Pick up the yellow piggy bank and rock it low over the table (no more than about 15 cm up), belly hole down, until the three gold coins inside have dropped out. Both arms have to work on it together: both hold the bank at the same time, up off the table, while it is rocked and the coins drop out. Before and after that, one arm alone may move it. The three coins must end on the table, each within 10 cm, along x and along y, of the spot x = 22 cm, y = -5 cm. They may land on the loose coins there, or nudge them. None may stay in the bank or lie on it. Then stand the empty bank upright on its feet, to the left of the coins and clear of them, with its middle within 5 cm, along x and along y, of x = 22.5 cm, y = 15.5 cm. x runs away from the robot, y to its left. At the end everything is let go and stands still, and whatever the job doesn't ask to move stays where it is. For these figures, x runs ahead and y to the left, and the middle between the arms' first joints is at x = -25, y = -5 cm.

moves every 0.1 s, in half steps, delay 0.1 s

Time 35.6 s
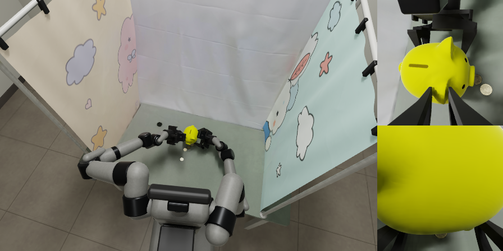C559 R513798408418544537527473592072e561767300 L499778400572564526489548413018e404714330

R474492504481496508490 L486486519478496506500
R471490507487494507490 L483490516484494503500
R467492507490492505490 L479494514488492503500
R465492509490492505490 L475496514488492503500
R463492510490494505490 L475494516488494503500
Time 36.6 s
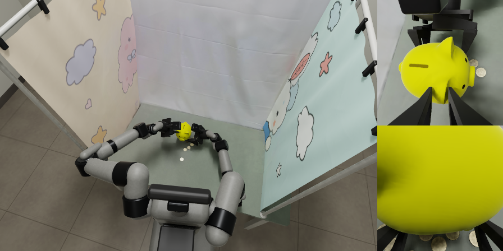C559 R501797412413545521520492598072e558764311 L489774407567571520497530405018e404709331

R463492512496492502490 L473496513494492503500
R465490511496492502490 L473496513494492501500
R475490508498494502490 L483498508496496500500
R475492508500494502490 L483500508496496500500
R471494509500492502490 L477500508494494501500
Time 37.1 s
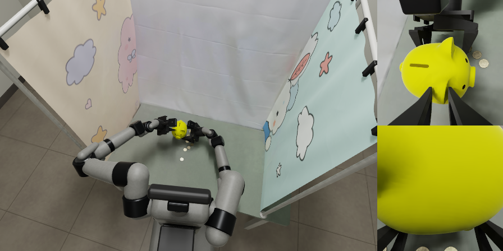C559 R495796414412545515515496599072e554761317 L484773409566572521501527404018e403707330

R465490511500492500490 L473498511496492500500
R465490513500492500490 L473496511496492502500
R465490513500492502490 L473498511496492502500
R475492510500494502490 L483498508
R477492508500494500490 L482500506496496500500
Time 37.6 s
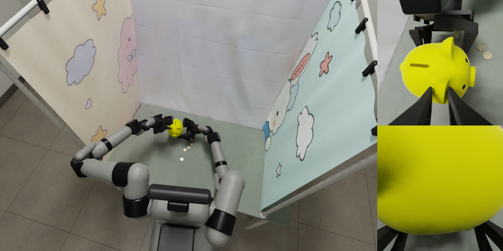C559 R489795416411544510510498599072e551759322 L478773411564573524506526404017e402705329

R475492508502494500490 L482500506496496500500
R473492511502494500490 L480498506498494500500
R475492508502494502490 L482500506
R477492508502494502490 L484500505498496500500
R481492508502494500490 L486500505498496498500
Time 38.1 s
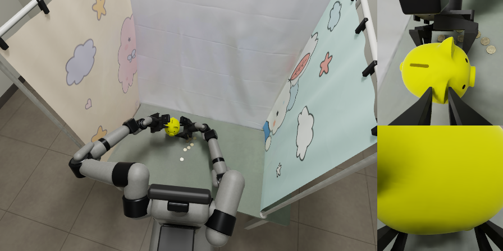C559 R484795418411544506506499600072e548756327 L474772413562574525510525404017e401704328

R481490508 L486498505
R483490508502496502490 L488498505498496498500
R482494506502494502490 L490500503
R488494503 L494500503
R490494503 L494498503
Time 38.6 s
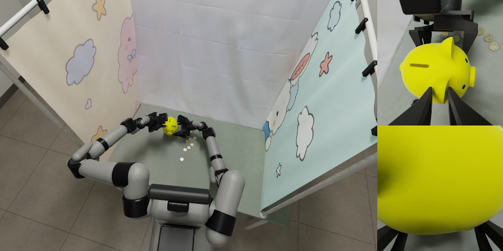C559 R481795420410544504504499600072e546754330 L471772414562574526512524404017e401703327

R488496503 L494500503498498500500
R486494505502496500490 L492500503
R484494505 L492500503498496500500
R486492505502496500490 L490500503
R486494505 L490502503
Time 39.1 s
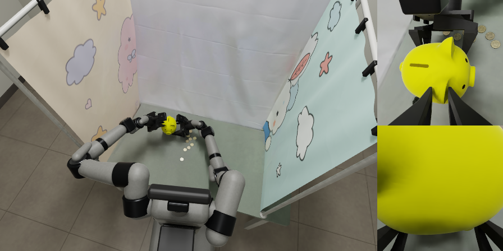C559 R479794420411545502502499600072e544752332 L469771415562574527514524404017e400703327

R486492505502496502490 L490502503500496500500
R486494505 L492500503
R484492505502496502490 L492500503
R486492505 L492500505498496498500
R490492503 L496500502
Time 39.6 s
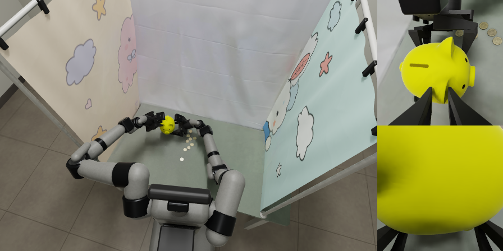C559 R477794421410544501500500600072e543751334 L467771415561574528515524404017e400702327

R492494501
R494494501
R494496503
R496496500
R494496501
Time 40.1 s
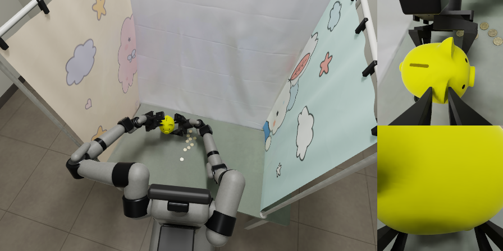C559 R477794421410544500500499600072e542750334 L467771416561574528516523404017e400702327

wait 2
R498496500
R498496500
hold
R491502493 L493504493500502500490
R482506484 L485506485
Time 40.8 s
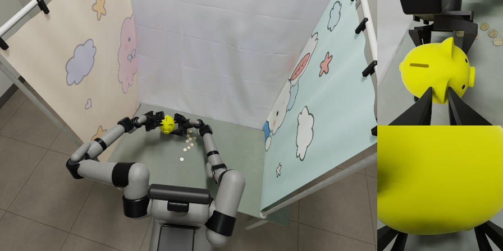C559 R476794422410544501500499600072e542751334 L466771416561574528516523404017e400702326

R478506480 L478508482
R480514476500500498490 L476514480500502500490
R482516480 L478516482
R484516479 L480518482
R486514481 L482516484
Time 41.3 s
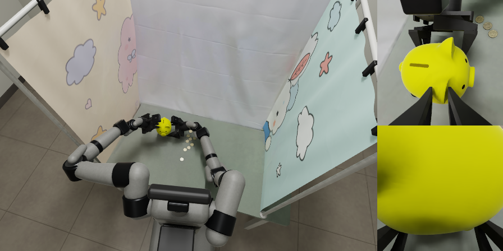C559 R472796418410544502501498600072e542753331 L462773412562574527515523404017e398700324

R486512483502502498490 L485514487502502500490
R487512485 L485512487
R489510487 L487512489
R493512489 L491514493
R495512492 L494514497
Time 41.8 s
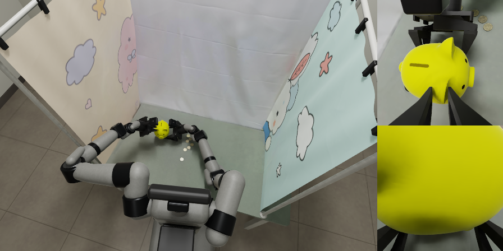C559 R469799415411545503502498600072e541756329 L459776409563573527514523404017e397700322

R495514492 L494516497
R493514493 L496516496
R491512495 L496516496
R493512495 L498516496
R496510496 L498514496
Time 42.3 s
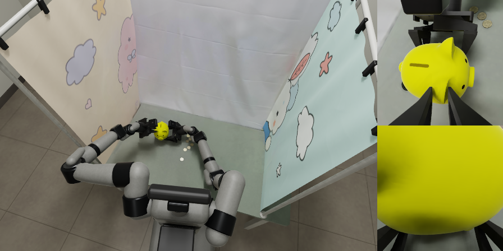C559 R468801414411545503502498600072e541756328 L458778408563573527514523404017e397701321

R498510496 L498512498
R496510496 L498512498504502502490
R496510496 L498514498
R495512494 L498514496
R497512494 L500514496
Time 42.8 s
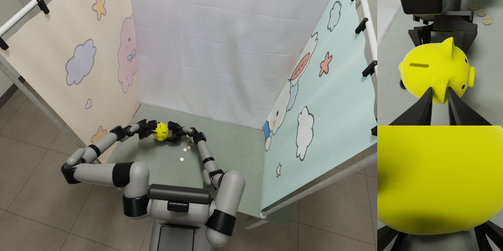C559 R467803414411545503502497600072e540756329 L457780408563573527514524404017e397702321

R497510494 L500514496
R495512494 L500514498
R496510496 L500512498
R498504496 L500508500
L500504500
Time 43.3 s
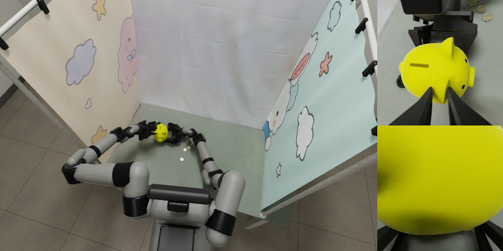C559 R467805413411545503502497600072e539756329 L456782407563573527514523404017e397703321

R500504498
R500504498
hold
hold
hold
hold
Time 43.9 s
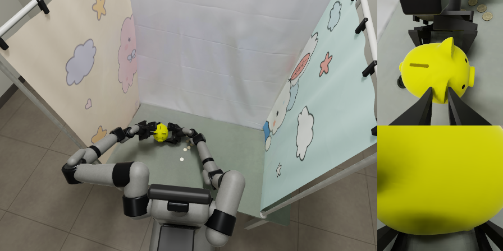C559 R467805413411545503502497600072e539756329 L456782407563573528514525404017e397703321

hold
hold
hold
R500500500500500500518
R500502500500500500518
R502502500500500500514
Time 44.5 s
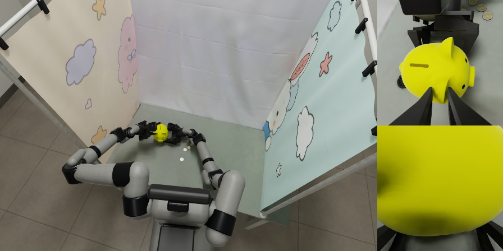C559 R466805413411545503502497600087e539756329 L457783407563573528514525404017e397703321

R508504501
R508506501
R506506501
R512502501
R520502500
R530504499
R534500501
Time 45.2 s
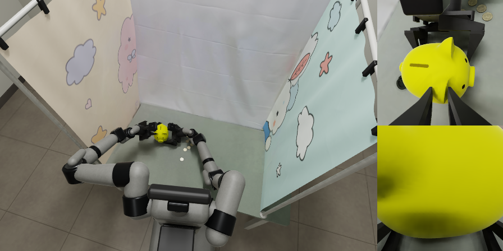C559 R468805413411546502501497600088e540756328 L457783407563573528514525404017e397703322

R536498501
R532498501
R532496501498502498500 L500502500
R532494503 L500504500
R532492503500502496500 L500506500
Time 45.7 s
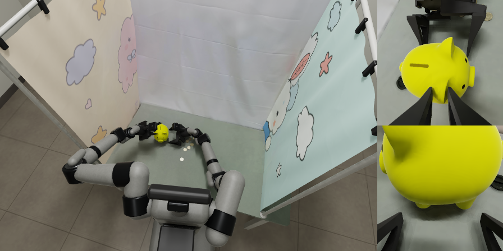C559 R475804413411546502501497600088e544757326 L457783407563573528514525404017e397703322

R534494503 L500508500
R534490501500502496500 L500510500
R534492501 L502508502
R532492503498500496500 L506508501
R530490503497500494500 L506508499
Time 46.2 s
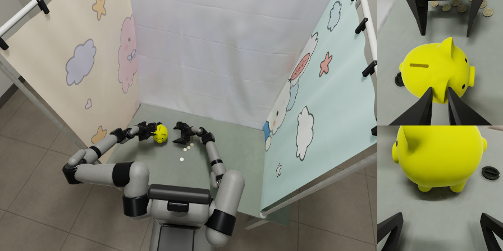C559 R482802413413549502501497600088e548757325 L456785407562573528514524404017e397704322

R531484507499502494500 L506508499
R527476510501502494500 L504508502
R527480508499502492500 L506508501
R529482505499502492500 L506508501
R527482506499500492500 L506506501
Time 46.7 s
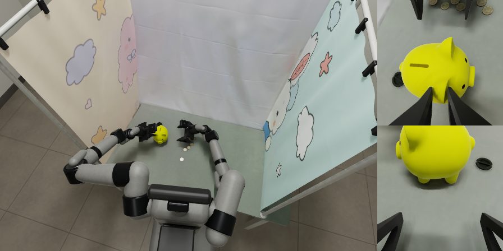C559 R489798414416554503502497600088e553757324 L456787407562573527514524404017e397705322

R523484506499500494500 L504506502
R516488504500500496500 L504504502
R515486505499502494500 L504502502
R515486505499502494500 L506500503
R515484505501500494500 L506500503
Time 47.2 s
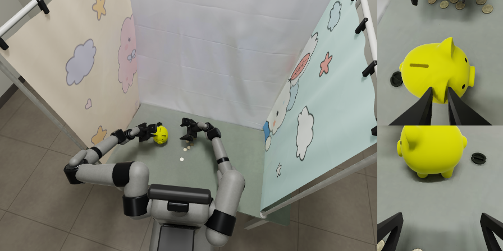C559 R493795415418558503502497600088e555756325 L456787407562573527513524404017e397705322

R514488503499500494500 L506500503
R512490503499500494500
R510492503499500494500
R510492503499500494500
R510492503499502494500
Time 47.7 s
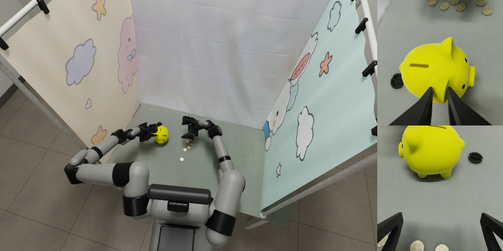C559 R495792416420560503502497600088e557754325 L457787407563573527513524404017e398706322

R511494505499502494500
R511494505e515486507
R512494503499500494500e517484506
R513492505
R511494505500502496500
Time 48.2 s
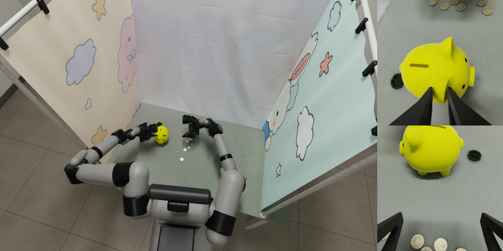C559 R496791416423564503501497600088e559752326 L457787407563573527513524404017e398706322

R508494503500502496500
R509490505501500494500
R509490505
R508492503
R508498501
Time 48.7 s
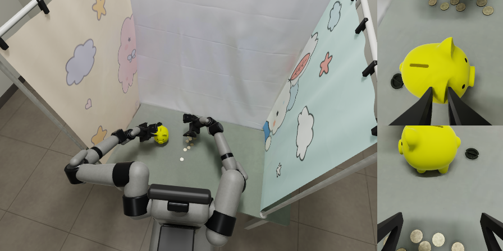C559 R498789417424565503501497600088e560751327 L457787407563573527513524404017e398706322

R506500501
R504498502
R504498502
R504498502
R504500502
L500500500498500500504
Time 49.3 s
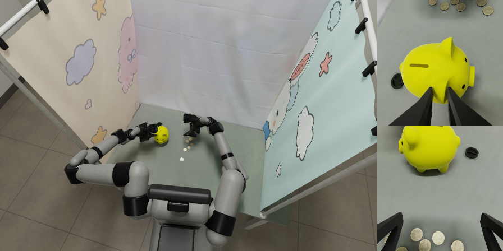C559 R498789417425566503501497600088e561751327 L457787407563573527513524404016e398706322

L500500500498500500490
L500500498498500500494
L500500498500500500494
L500502498500500500535
L500500498500502500535
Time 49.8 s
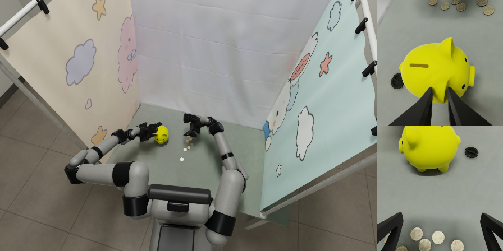C559 R498789417425566503501497600088e561751327 L457787407563573527514524404022e398706322

L500500498500502500524
L498500500500500500505
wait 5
L496490496
L489480493
L485474489
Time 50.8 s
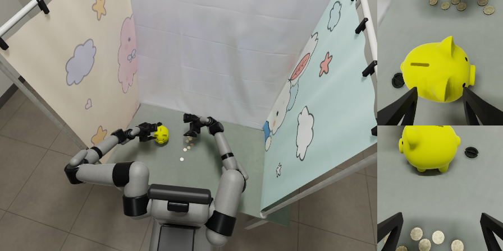C559 R498789417425566503501497600088e561751327 L455787407562573528514525404050e397705322

L491474493
L497474492
L501474490
L503468490
L501470490
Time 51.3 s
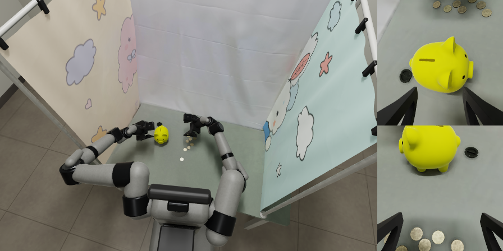C559 R498789417425566503501497600088e561751327 L453779407562573528514526404050e396699320

L499472490
L497472490
L499482490
L501482492
L505480489
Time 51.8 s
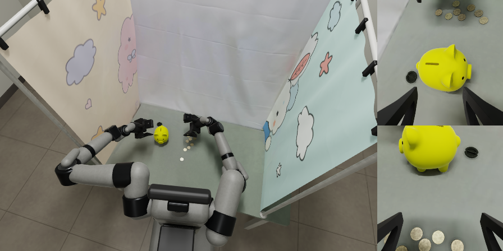C559 R498789417425566503501497600088e561751327 L453773406563573529513526404050e395695318

L505472491
L503478494
L501492494
L501502492
L501504492
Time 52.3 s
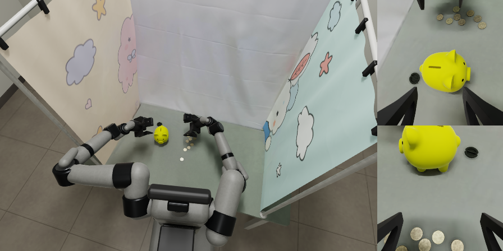C559 R498789417425566503501497600088e561751327 L453768406562573529513526404050e395692317

L503504492
L503502492
L503502492
L502502496
hold
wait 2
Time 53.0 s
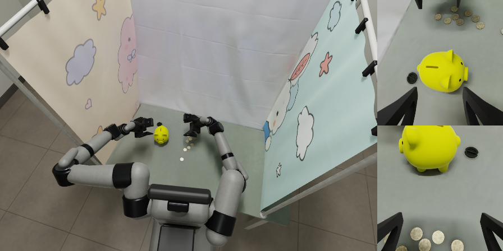C559 R498789417425566503501497600088e561751327 L454769405562573528514525404050e395692317

hold
hold
hold
hold
hold
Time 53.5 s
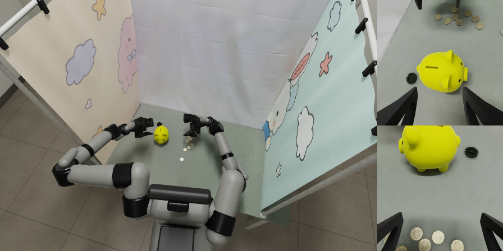C559 R498789417425566503501497600088e561751327 L454769405563573528514525404050e395692317

hold
hold
hold
hold
hold
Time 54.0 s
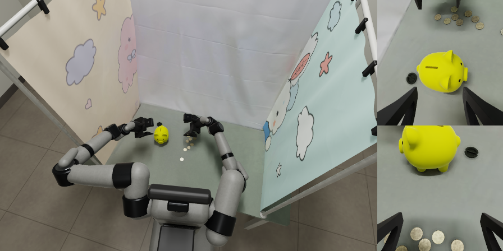C559 R498789417425566503501497600088e561751327 L454769405563573528514525404050e395692317

done
